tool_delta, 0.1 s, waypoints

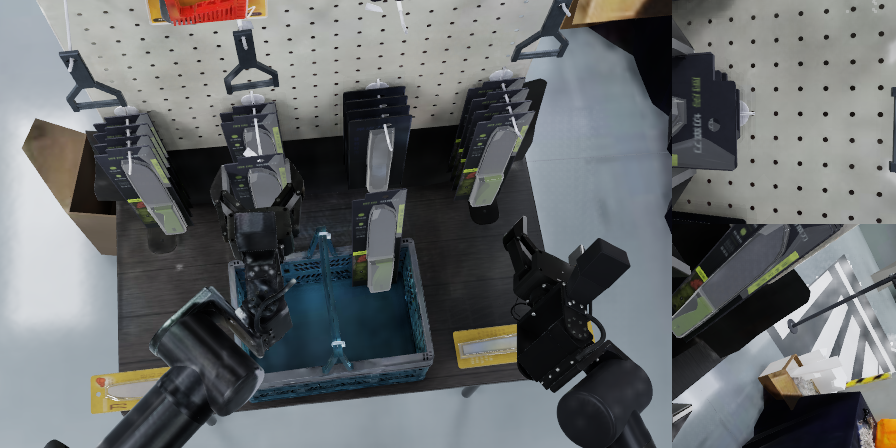R 301 1119 404, 16 46 87, 88 33 -34, 90. L -106 1018 463, -11 10 99, 99 -2 11, 78. Camera 1412, 0 94 35, 100 0 0

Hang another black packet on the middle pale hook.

R500499501500500500501 L490500501500501500489
